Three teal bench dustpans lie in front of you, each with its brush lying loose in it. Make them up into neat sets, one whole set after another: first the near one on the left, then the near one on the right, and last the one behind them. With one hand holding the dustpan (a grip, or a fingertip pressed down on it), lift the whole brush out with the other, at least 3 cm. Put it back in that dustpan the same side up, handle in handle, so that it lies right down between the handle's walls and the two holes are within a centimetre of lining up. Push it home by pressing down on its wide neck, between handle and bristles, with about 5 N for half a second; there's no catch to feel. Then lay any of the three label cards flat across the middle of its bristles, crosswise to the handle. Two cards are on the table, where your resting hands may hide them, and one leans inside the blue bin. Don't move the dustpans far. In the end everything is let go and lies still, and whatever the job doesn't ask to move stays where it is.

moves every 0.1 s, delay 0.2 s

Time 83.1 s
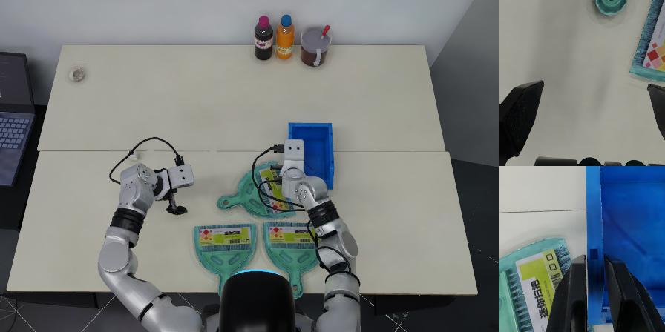C565 R522765378501576565600500498013e543727310 L453758351539591510528499404081e432710300

R499502499500500499488
R508502499499499500490
R517502498499498500490
R525502498499497500490
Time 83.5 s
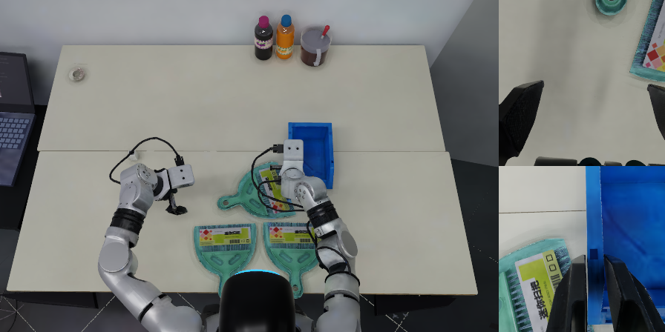C565 R522765378501576565600500498013e543727310 L453758351539591510528499404081e432710300

R528502498499497499490
R528502498499497499490
R527502498499497499490
R527502498
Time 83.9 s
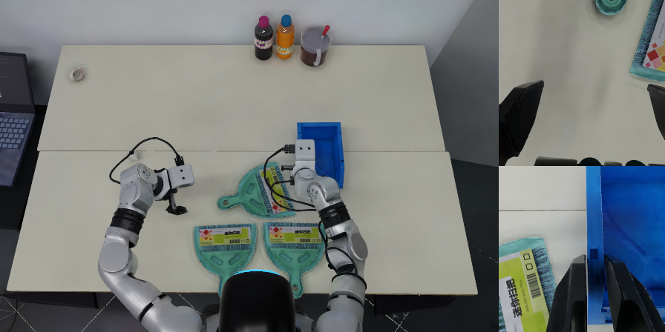C565 R530765378499576565600500501013e549726309 L453758351539591510528499404081e432710300

R526502498499498500490
R517501498
R510502498
R503502498
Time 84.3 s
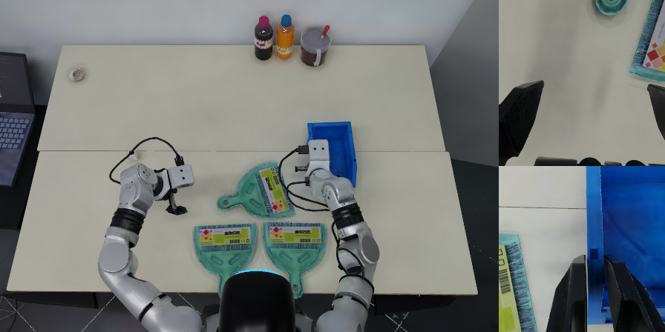C565 R538765377497576565600500504013e554725307 L453758351539591510528499404081e432710300

R503502499
R503502499
R503502499
R503502499
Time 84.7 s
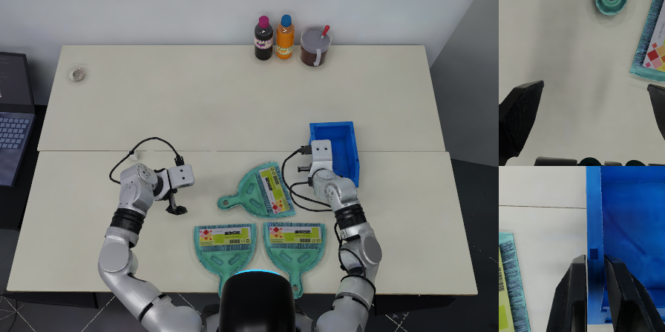C565 R539765377497576565600500505013e555725307 L453758351539591510528499404081e432710300

R502501499
R502501499
R502501499
R502501499
R501501499
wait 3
R500500499500500500530
R500500499500500500530
R500488494501500500523
R497471491503499501505
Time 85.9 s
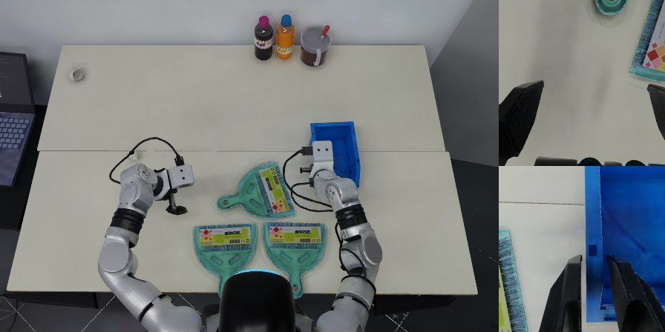C565 R540767376498578563600499505027e555725306 L453758351539591510528499404081e432710300

R505465472503499501540
R512465458502498502540
R517468454503498502528
R517471458504497503509
